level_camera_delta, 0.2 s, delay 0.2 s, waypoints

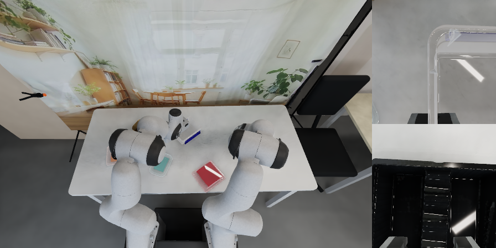R 430 1181 623, 0 100 3, 82 2 -57, 39. L -74 1152 686, -2 100 3, 75 -1 67, 7. Camera 1255, -1 82 57, 100 1 0

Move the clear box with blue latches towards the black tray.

R506512503498506500519 L553484477498456497497
